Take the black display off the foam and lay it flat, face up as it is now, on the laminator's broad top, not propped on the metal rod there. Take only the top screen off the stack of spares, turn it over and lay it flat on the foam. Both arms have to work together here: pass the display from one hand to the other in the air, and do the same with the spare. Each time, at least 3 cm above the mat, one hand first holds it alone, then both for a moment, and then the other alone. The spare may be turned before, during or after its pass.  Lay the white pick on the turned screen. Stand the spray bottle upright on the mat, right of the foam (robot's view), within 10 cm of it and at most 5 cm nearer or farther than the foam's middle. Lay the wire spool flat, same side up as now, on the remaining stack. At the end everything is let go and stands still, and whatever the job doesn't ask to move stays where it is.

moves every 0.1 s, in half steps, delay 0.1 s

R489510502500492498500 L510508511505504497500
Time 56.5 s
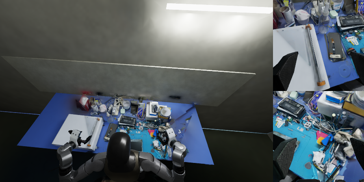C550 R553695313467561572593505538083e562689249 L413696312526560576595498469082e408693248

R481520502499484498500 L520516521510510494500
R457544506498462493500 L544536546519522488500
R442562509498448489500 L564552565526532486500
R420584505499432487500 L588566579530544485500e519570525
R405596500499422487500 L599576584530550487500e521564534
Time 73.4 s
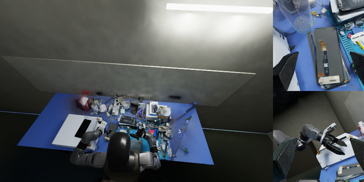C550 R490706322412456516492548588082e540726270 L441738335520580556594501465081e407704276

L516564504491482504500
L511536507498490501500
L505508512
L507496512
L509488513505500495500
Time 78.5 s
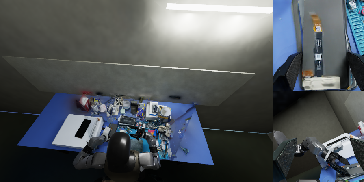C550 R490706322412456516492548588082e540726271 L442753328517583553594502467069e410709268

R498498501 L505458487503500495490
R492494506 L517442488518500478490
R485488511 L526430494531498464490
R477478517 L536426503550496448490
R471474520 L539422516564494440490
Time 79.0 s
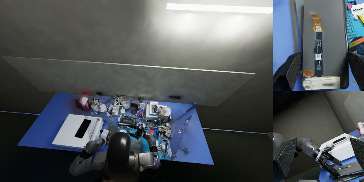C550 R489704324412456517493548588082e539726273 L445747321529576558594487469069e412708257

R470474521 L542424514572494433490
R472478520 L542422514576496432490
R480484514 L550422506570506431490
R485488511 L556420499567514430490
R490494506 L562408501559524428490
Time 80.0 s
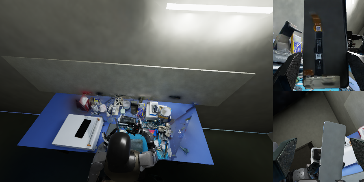C550 R483700328412456516493548588082e536726278 L469713325566457562535445424069e434725250

L536434496526528453490
L526452496519520465490
L514472493511512480490
L508480494507506487490
L504484493504504493490
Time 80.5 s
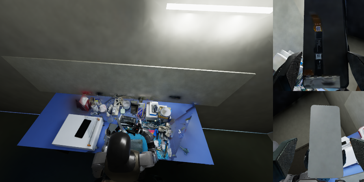C550 R483699328412456516492548588082e536726279 L475705326562438547514449415069e438729259

L501484494506502493490
L501484494506502493490e510502500
L501484494506502493490
L503488495505502497490
L501494496
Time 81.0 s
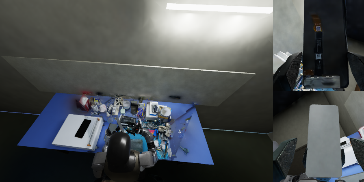C550 R483699328412456516492548588082e536726279 L475704325561435546511449414069e439730259

L500496498
hold
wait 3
R492498500
R482496500
R465490502
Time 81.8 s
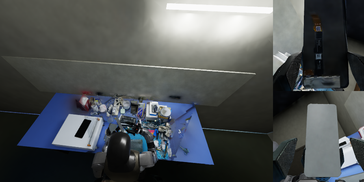C550 R482699329412456516492548587082e535727279 L475703325561435545511450414069e439730259

R452484501
R448484502
R451486500
R465492502
R477496501
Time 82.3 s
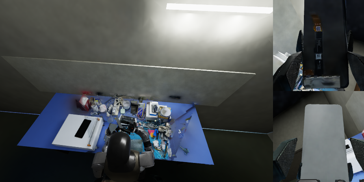C550 R473695329412455516492548587082e530727282 L475703325561435545511450414069e439730259

R490500500
R494500499
hold
hold
R496500499500500498475
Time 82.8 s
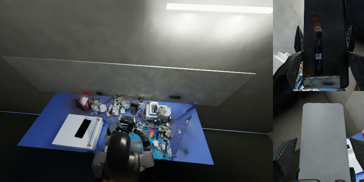C550 R471695330412456517492548587082e529727283 L475703325561435545511450414069e439730259

R496500499502500499475
R499500498502500499486
R499500498502500500489
R499500498500500500489
R500500498500500500489
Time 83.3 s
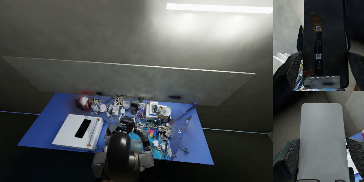C550 R471695330412456517493548587069e529728283 L475703325561435545511451413069e439730259

hold
hold
hold
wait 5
L500500502498500500514
L500500502498500500514
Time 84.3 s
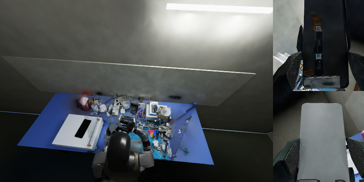C550 R471695330411457517494548587069e529728283 L475703325561435545511450414072e439730259

L500498498500500498510
L499496494
L499496494
L499498496
R503500503 L488498497
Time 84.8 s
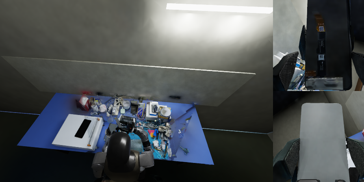C550 R471695329411457516493548587069e529728282 L475703325561435546511450414082e438729259

R506502501 L478498497
R521508499 L458498504497496505500
R533516498500500498490 L442498510493490511500
R544538488506498485490 L432500525486474525500
R550556479511496472490 L429502538479462536500
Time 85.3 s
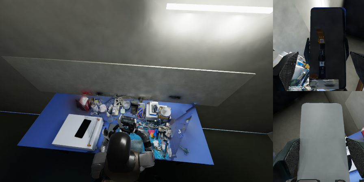C550 R474698328411458515493548588069e532727281 L468704326563440550517448416082e434728257

R547588466521494449490 L434502552471450551500
R540606454528492435490 L440502559467442558500
R534618446534488422490 L445508558466436564500
R532624444535486414490 L443518556465434568500
R538618445538484411490 L444530550462434571500
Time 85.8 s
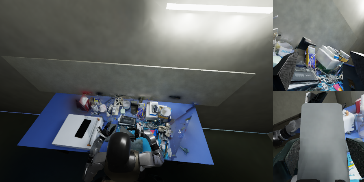C550 R485721318400506504506531595069e547720275 L454707338550486585571450450082e423721255

R540608448538484411490 L443536546462434571500
R541596457535484416490 L442540543463436569500
R542590463532486421490 L441546539463438565500
R535582474525490440490 L449552531466450554500
R529576480520494453490 L455552526471458542500
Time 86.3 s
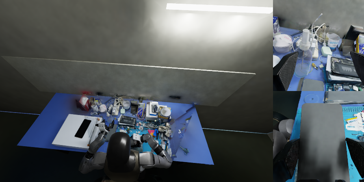C550 R492741306421561498502505600069e556712272 L444713347505524597599487498082e417719266

R520564493511498474490 L460544519481472528500
R515552499506500485490 L470534515488482516500
R511536505504502493490 L477518509494490509500
R509522506503502495490 L480504507499492506500
R507512506 L484498504501496504500
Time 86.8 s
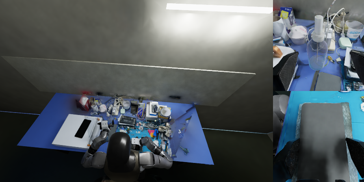C550 R494751304428569499500501600069e557712271 L441720349492533594600498509082e418720273

R506508508 L484496504
R506504508503502497514 L484496504501496504500
R508504508503502497514 L484494504503494503500
R508504508503502497511 L486494505503494503500
R508504508 L491496504
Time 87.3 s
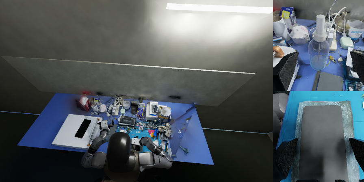C550 R494751304428569499500501600082e557712271 L439720350491533594599500510082e418719273

R506504508 L496498501
R505502505
R503502503
R503500503
hold
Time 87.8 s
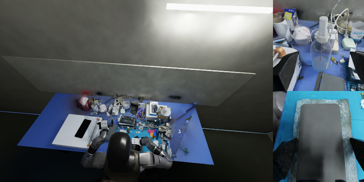C550 R495752305429570500500500600082e557712271 L439720350490533594599500511082e418719273

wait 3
R500496498
R500492500
R498484500
R498476501
R497472520499502496460
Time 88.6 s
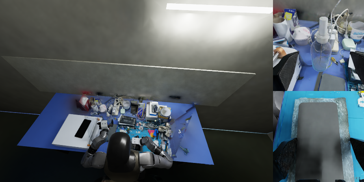C550 R496750306430571502502499600082e556711274 L439720350489532594599500511082e418719273

R497472536498504489460
R495480561497506479464
R499490572495506472483
R501506572491506469494
R506516567491506471500
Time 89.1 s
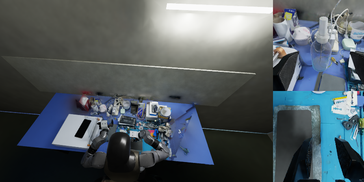C550 R494745319439579505503496600033e554711287 L439720350489532594599500511082e418719273

R507520547493504478500
R509518531497502485500
R505512514499500494500
R500502508
R496496507
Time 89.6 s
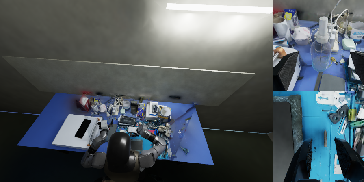C550 R496748326450586502505500600033e549709297 L439720350489532594599500511082e418719273

R497496505
R497496505
R496496507
R499496506
R499496504
hold
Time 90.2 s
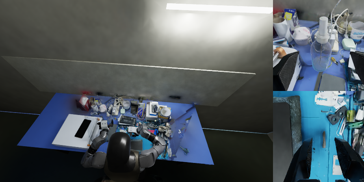C550 R495748327449586503505500600033e549709297 L439720350489532594599500511082e418719273

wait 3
R501510504500498500493
R501522504500496500493
R501532504
R500536498
R500528498
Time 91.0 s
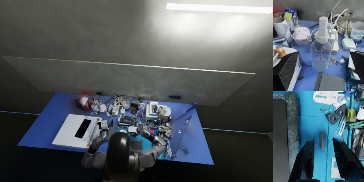C550 R495751328449586502503500600027e549710297 L439720350489532594599500511082e418719273

R500520498
R500514498
R499512496
R499508496
R499506494
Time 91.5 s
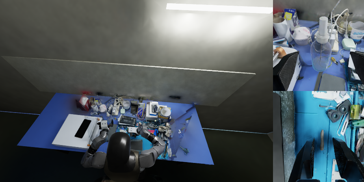C550 R495754328449586502502499600027e548711296 L439720350489532594599500511082e418719273

R499504494498500500479
R499504496498500500479
R499504496498498500491
R500502498
hold
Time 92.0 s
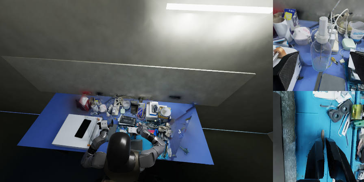C550 R495754328449586501502500600005e548711296 L439720350489532594599500511082e418719273

hold
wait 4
R500496498
R500492498
R501480496
R499468498502498500500
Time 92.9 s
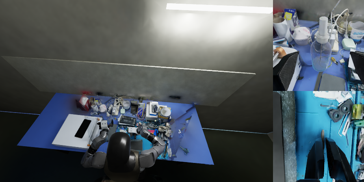C550 R496754328450587501502500600005e548710296 L439720350489532594599500511082e418719273

R497458477503482503500
R496458458503468505500
R500466426503448505500
R495474402501434504500
R498488401501434504500
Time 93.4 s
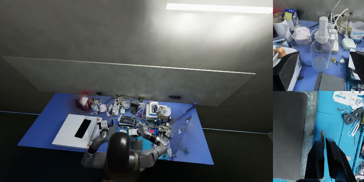C550 R497747317452587489478500598005e552706295 L439720350489532594599500511082e418719273

R497498413501440504500
R499512444501462502500
R497518468501476502500
R497516487501490502500
R497512495
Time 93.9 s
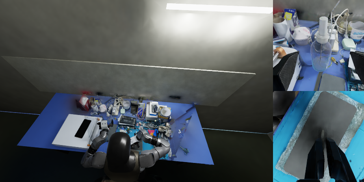C550 R496749305455586475452501588005e555705293 L439720350489532594599500511082e418719273

R499506498
hold
R498498500502498500516
R498498500502498500516
R498498500502498500510
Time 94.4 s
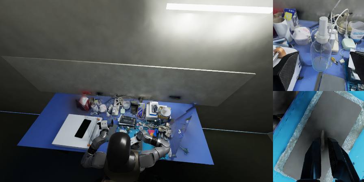C550 R497751304456586475452501588019e555705292 L439720350489532594599500511082e418719273

R496498499
hold
hold
hold
hold
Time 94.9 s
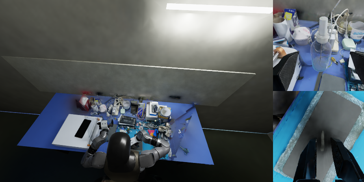C550 R496750304456586475452500587020e555705292 L439720350489532594599500511082e418719273

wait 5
R500494500 L498502510500500500478
R500488500 L497502520500500500478
R503476503500502502500 L496508540500500500480
R506466508498506501500 L495514554498500500491
R517452523491516510500 L492520560498500501495
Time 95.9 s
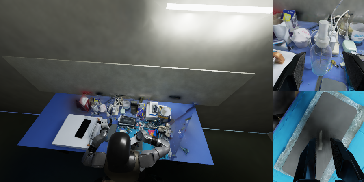C550 R496747305455586477452498588020e556704291 L439720356490532594599500511053e418720277

R527442540487528518500 L493520556
R546434571482548531500 L494518540
R557428594477560542500 L495510528
R574422611484568548500 L497504514
R585416616492570550500 L498498508
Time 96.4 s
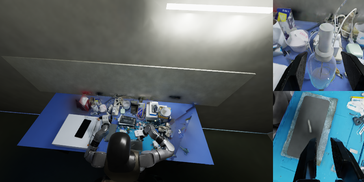C550 R506737317436575483479504598020e560700286 L438724363490534594599501511052e420720282

R605412602514566543500 L499494504502500499464
R616410588533562535500e523466448 L499494504502500499464
R630406567556556524500e521466429 L499494504502500499478
R634400559574554518500 L500496502502500500489
R627402552577546513500 L500496502502500500490
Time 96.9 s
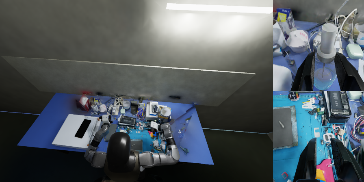C550 R530723333421555526525490596020e564695276 L438724364490534594599500511027e420720282

R620402548576542508500 L500496502502500500490
R593426533556532506500
R569450519539524501500
R541472510519514498500
R521484505508508500500
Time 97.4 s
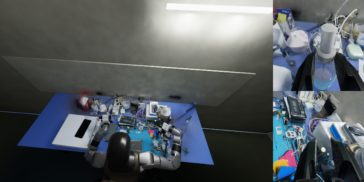C550 R550709340430531564548454575020e564698269 L438724364490533594599500511027e420720282

R512488503
R510490502
R510490502
R508490502
R506492501
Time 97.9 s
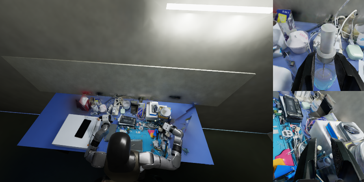C550 R551708341431531565548453574020e564698269 L438724364490533594599500511026e420720283

R502494500
R502498499
hold
hold
hold
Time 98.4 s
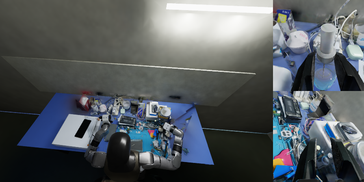C550 R552707341431530566549453573020e564698269 L438723364490533594599500511026e420719283

L500496500
L500490500
L500480498
L501472494
L512458478498514500490
L522450462498526500490
L542440436498546500490
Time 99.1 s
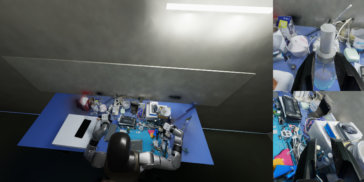C550 R552707340431530566549453573020e564698269 L438715362495531595600501505026e417716283

L562436416497562497490
L586442408497572497490
L604452410499578498490
L624474423499578498490
L632492433496576499490
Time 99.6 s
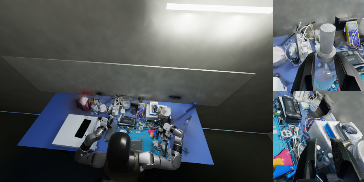C550 R552707340431530566549453573020e564698269 L457703345543530585589502455026e411708281

L644508443494576499490
L648524443491576502490e541516578
L646530449491574504490
L643536453490572506490
L638542449492570508490
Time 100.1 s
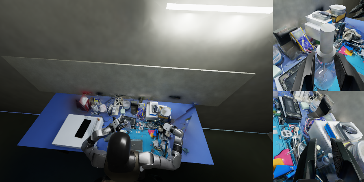C550 R552707340431530566549453573020e564698269 L491701333584528546548502412026e419709296

L637544447492568508490
L632548440494564507490
L627548436495562505490
L614556431497556505490
L603562434499550504490
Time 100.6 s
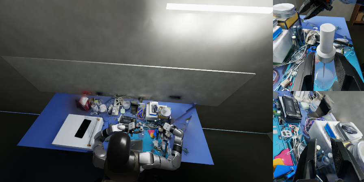C550 R552707340431530566549453573020e564698269 L519708321595531503503500400026e435710308

L577566447499538504490
L557562460500528502490
L530552479500516502490
L517542488500508500490
L505528495e507518487
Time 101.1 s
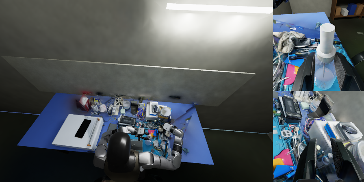C550 R552707340431530566549453573020e564698269 L533720312593533481480500402026e447712309

L505514495
L503502497
L504496501
L502496499
L502496499
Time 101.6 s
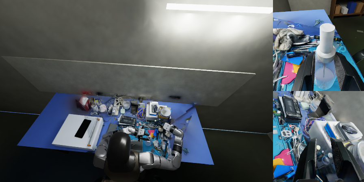C550 R552707340431530566549453573020e564698269 L533724311592533480479500402026e448714308

L502494499496500499540
L502496500498500500540
L500498500498500500531
L500500498498500500511
hold
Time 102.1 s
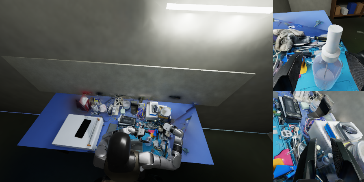C550 R552707340431530566549453573020e564698269 L533723311592532480479500402067e448714307

hold
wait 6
L491498502
L483494504
L457488506501500502500
L438482508501500504500
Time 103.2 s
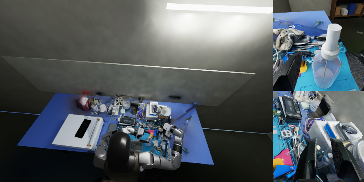C550 R552707340431530566549453573020e564698269 L531723312593532480479499402067e445714307

L407478500499500512500
L388476493496500517500
L371476481496502526500
L361484478494502532500
L361500480499502539500e411448462
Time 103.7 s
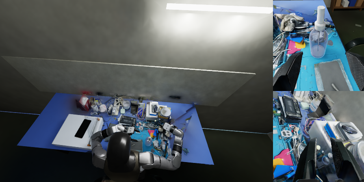C550 R552707340431530566549453573020e564698269 L504719312586547481481495402067e426706304

L366518486502502544500e423448454
L374548502512504550500
L378572518519504556500
L389596526525506560500
L392610529526506562500
